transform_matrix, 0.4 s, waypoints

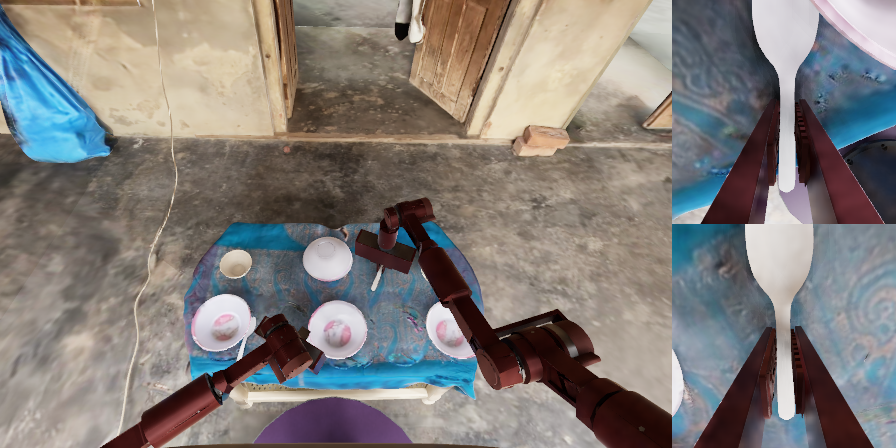R 602 -148 29, 11 -5 -99, -41 -91 0, 9. L 346 91 21, 10 -6 -99, -51 -86 0, 9. Base. Camera 105 -1 904, 61 -1 -79, 0 -100 1
right matrix: 0.903 -0.415 0.113 0.602 -0.411 -0.910 -0.051 -0.148 0.124 -0.001 -0.992 0.029; gripper: 0.009
left matrix: 0.853 -0.513 0.099 0.346 -0.509 -0.858 -0.064 0.091 0.118 0.004 -0.993 0.021; gripper: 0.009
base: 0.000 0.000 0.000

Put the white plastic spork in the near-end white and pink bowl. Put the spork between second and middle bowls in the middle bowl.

right matrix: 0.903 -0.415 0.107 0.589 -0.412 -0.910 -0.054 -0.156 0.120 0.005 -0.993 0.090; gripper: 0.000
left matrix: 0.853 -0.514 0.094 0.351 -0.510 -0.858 -0.069 0.124 0.116 0.011 -0.993 0.055; gripper: 0.000
